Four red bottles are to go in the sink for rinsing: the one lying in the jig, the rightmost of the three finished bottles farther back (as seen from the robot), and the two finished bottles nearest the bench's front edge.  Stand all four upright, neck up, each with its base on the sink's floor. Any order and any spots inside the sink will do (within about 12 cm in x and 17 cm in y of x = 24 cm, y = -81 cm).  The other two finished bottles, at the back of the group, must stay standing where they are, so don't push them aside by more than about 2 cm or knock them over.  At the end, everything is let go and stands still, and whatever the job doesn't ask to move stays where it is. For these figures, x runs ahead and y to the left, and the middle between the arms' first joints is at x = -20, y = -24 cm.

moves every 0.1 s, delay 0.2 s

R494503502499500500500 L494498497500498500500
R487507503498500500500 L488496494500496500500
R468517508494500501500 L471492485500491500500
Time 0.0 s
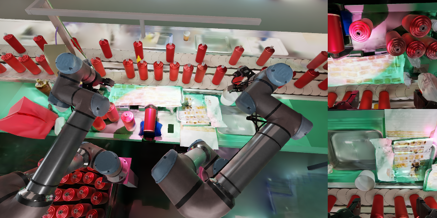C558 R607665374506588547401502510087 L424668389504589546401499511088

R452526512491499501500 L457487478500487500500
R431537517487499502500 L445483472500483500500
R416544521484499502500 L437481467500480500500
R404550523482499502500 L432479465501479500500
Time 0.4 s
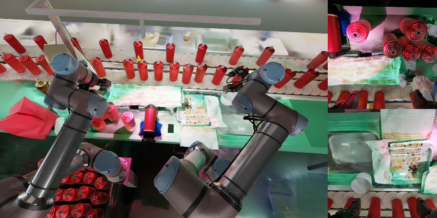C558 R601668375506590544400501510087 L418666386501589546400499505088

R398553524481499502500 L430479463501478499500
R394555525481499502500 L429478462501478499500
R392555525481499502500 L429478462501478499500
R391555525481499502500 L429478461500478500500
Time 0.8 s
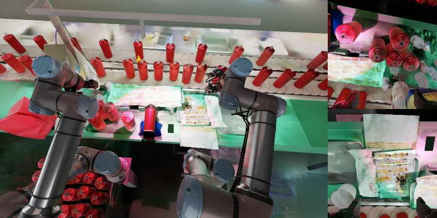C558 R579680380503595530400501508087 L403662378493589546401499488088

R391555525480499502500 L429478461500477500500
R391555525480499502500 L429478462500477500500
R391556525480499502500 L429479462500477500500
R393556523480499502500 L429478462500478500500
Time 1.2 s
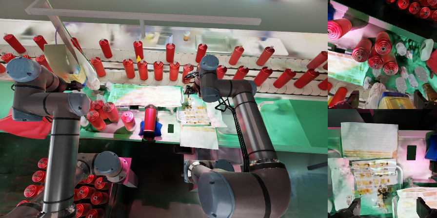C558 R553693385501599514400500507087 L386657368485589544405499470088

R395556522481499502500 L429479462501478500500
R398556519482499502500 L429478461501478500500
R402556516483499502500 L428478462501478500500
R406556513484499501500 L429478462501478500500
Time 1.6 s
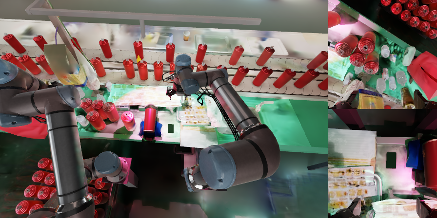C558 R527706390500600497400500506087 L369652358477589541412499452088

R410555511485499501500 L430479463501478500500
R416553508486499501500 L441482468500482500500
R421551507487499501500 L452485474500485500500
R436543505489499501500 L468490483500490500500
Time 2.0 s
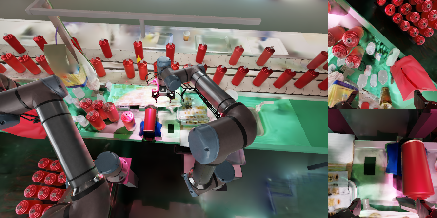C558 R504720393499599484400500506087 L352647348470588536422500437088

R449535503491500501500 L481493489500494500500
R466523502494500501500 L490496495500497500500
R479514501497500501500 L495498497
R489508500 L498498499
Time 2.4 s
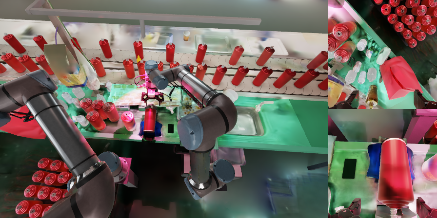C558 R488730394499597474400500505087 L343644343467588533429500430088

R494504500
R497502501
R498501501
hold
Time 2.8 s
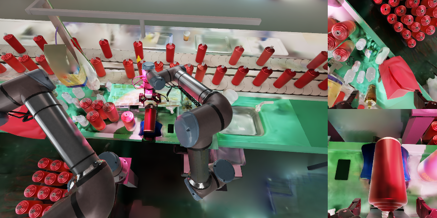C558 R484733394499596472400500505087 L343644343467588533430500429088

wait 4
R500507497500501500500
R500515494
R500527490500502499500
R499537487500503499500
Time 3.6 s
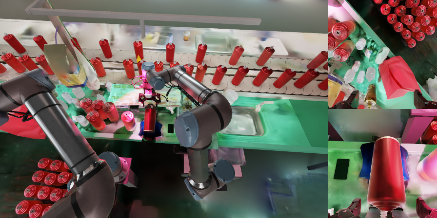C558 R484733394498596473400500505087 L343643343467588533430500429088

R499539487
R499539487
R499535489
R500531490
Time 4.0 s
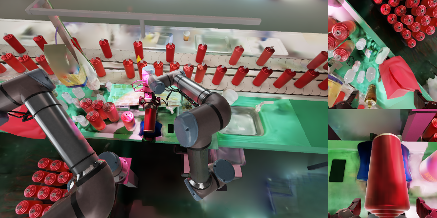C558 R483741392498596473400500507087 L343643343467588533429500429088

R500525492
R500520493
R500514495
R500510496
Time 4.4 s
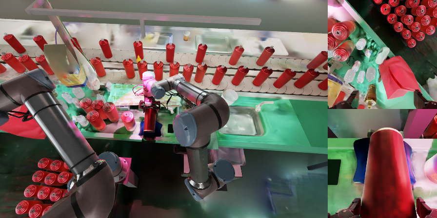C558 R483748389498596473400500508087 L343643343467588533429500429088

R500506497499500500460
R501503498499500500460
R501502498499500500460
R501501499
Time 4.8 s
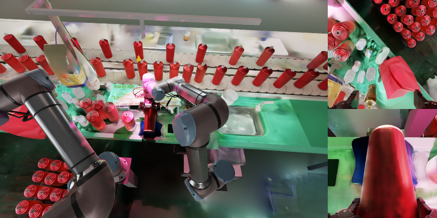C558 R483751389498596473400500508087 L343644343467588533429500429088

R501500499500500500460
R501500499500500500460
R500499496498500500460
R500498492496500501490
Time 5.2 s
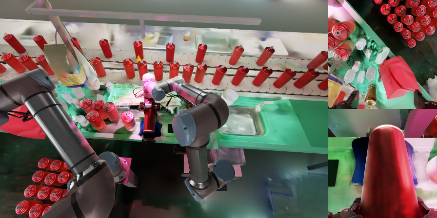C558 R483751388498596473400500508084 L343644343467588533429500429088

R499498487496500501490
R499497484497500501490
R499492482503500500490
R499487480508499499490
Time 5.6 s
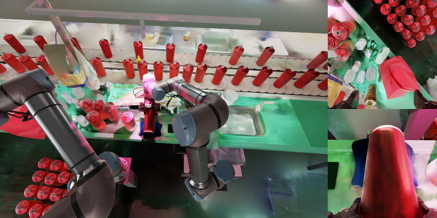C558 R483751387498595470400500508083 L343644343467588533429500429088

R498478479519500498490
R498470479528500497490
R497465475535500496490
R497461472540500496490
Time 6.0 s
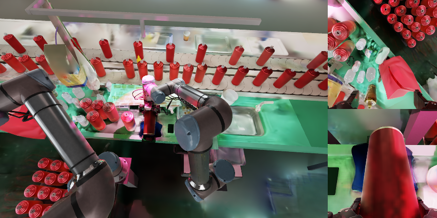C558 R483749382498597476400500508083 L343644343467588533429500429088

R497460468542500495490
R497459465544500495490
R496454465543499496490
R496449466542498497490
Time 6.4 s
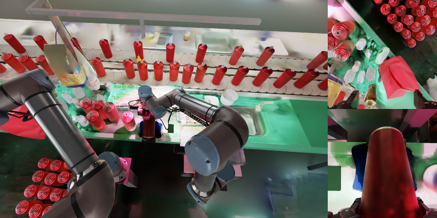C558 R482741376501600507400501507083 L343644343467588533429500429088

R500438476537493498490
R504428486532488499490
R520433500525480501490
R535441511520474501490
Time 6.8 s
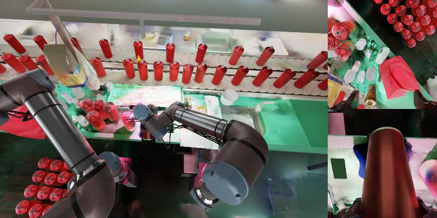C558 R482729368503591540400501505083 L343644343467588533429500429088

R552455520516467502490
R564468527513463502490
R572476531511460502490
R576481533510458503490
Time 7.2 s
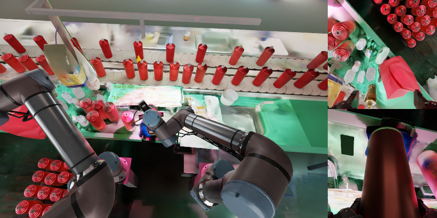C558 R489715370491583555401500485083 L343644343467588533429500429088

R574483532510459503490
R571484531509461504490
R558486525508468504490
R546489519507475503490
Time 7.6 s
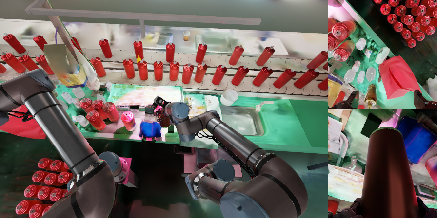C558 R506711379470579553412499452083 L343644343467588533429500429088

R530491512505484503490
R518494507503491502490
R510496503502495501490
R505498501
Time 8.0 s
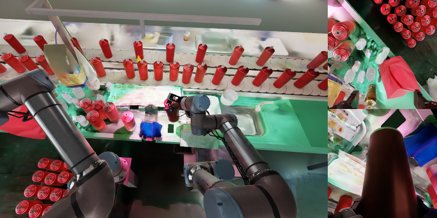C558 R518709384456575549425499434083 L343644343467588533429500429088

R502498500
hold
hold
hold
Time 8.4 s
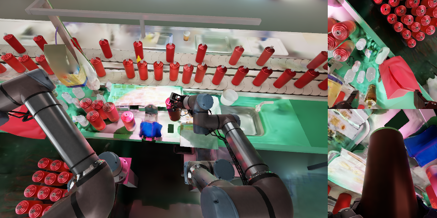C558 R519708385454575548427500431083 L343644343467588533429500429088

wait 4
R507501502
R514501504501500501490
R534500508502499502490
R552500512503498503490
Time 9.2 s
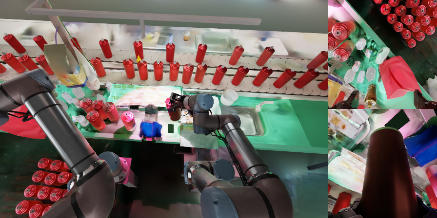C558 R520708385454574549427500431083 L343644343467588533429500429088

R574499517504497504490
R591499521505496505490
R603498523506496506490
R611498524507495507490
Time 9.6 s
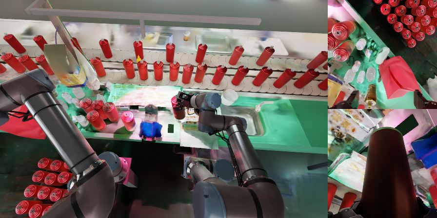C558 R531708388452573549428500430083 L343644343467588533429500429088

R615496522507495507490
R618496520507496507490
R619497514507496507490
R620498509506496507490
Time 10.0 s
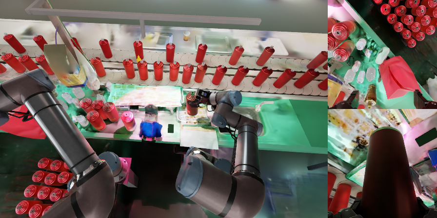C558 R556708395446568550432499427083 L343644343467588533429500429088

R621499501506497506490
R621499495506497506490
R620500487505497505490
R619501481505497505490
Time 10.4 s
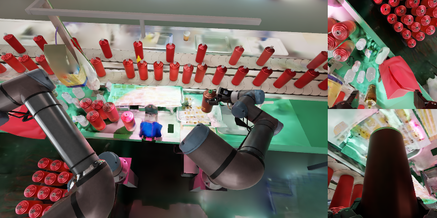C558 R585708399441563550434499425083 L343644343467588533429500429088

R617502473504497504490
R616503468503498504490
R615504463503498503490
R614504460502498503490
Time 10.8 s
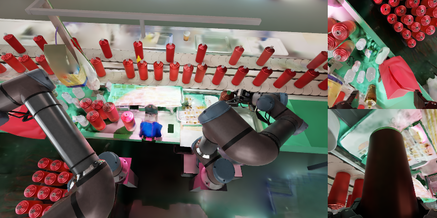C558 R614708396437559551436499423083 L343644343467588533429500429088

R614505458502498503490
R613505457502498503490
R609514459502499503490
R604522460502499502490
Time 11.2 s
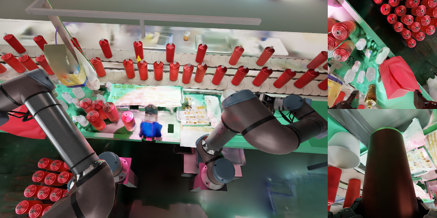C558 R642709388435556551438498422083 L343644343467588533429500429088

R587539467502499502490
R571554472
R549566481
R532573487
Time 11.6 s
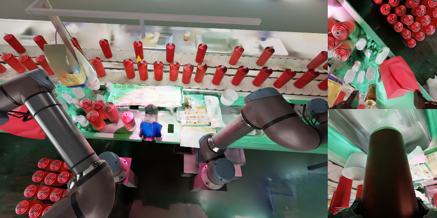C558 R667714380433554551438498421083 L343644343467588533429500429088

R518576493
R509577496
R503573498
R501567498
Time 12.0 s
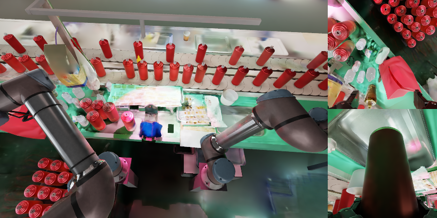C558 R676731377433554551439499421083 L343644343467588533429500429088

R500555499
R500544499
R500532499
R500523499
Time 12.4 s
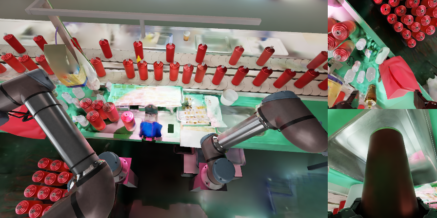C558 R677747377433554551439499421083 L343644343467588533429500429088

R499515499
R499510499
R499506499500500501514
R500503499
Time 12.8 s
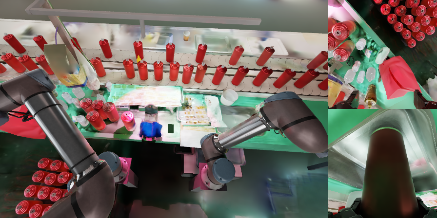C558 R677753377433554551439499421083 L343644343467588533429500429088

R500502499
hold
hold
hold
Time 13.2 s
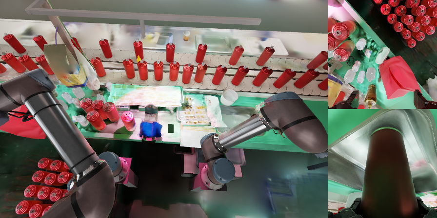C558 R677754377433553551439498421085 L343644343467588533429500429088

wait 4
R503494498
R506489495
R512476491
R516465487
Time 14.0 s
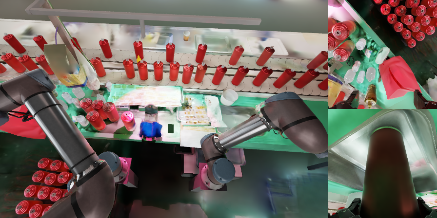C558 R677754376432553551439498421087 L343644343467588533429500429088

R517445486
R515428487
R503424492
R491424496499500498500
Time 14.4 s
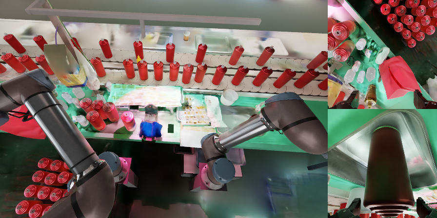C558 R680746374432553551439498421087 L343644343467588533429500429088

R465438504498500496500
R443451510497500494500
R419464517495499493461
R403473521494499492461
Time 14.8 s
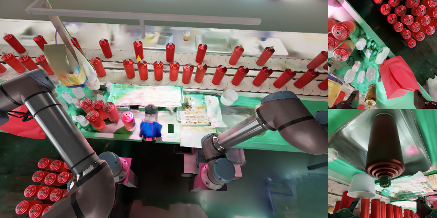C558 R679729373433554551439498421087 L343644343467588533429500429088

R393479524494499492461
R387482525493500491490
R384484525494500491471
R383484523494500491486
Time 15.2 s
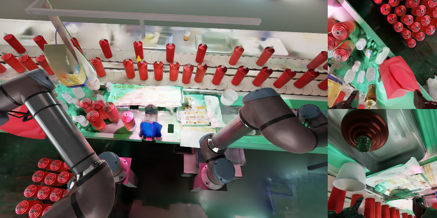C558 R658721377436560548439499421070 L343644343467588533429500429088

R382485521494500492500
R381486519494500493500
R380487515495500493500
R380488513495499494500
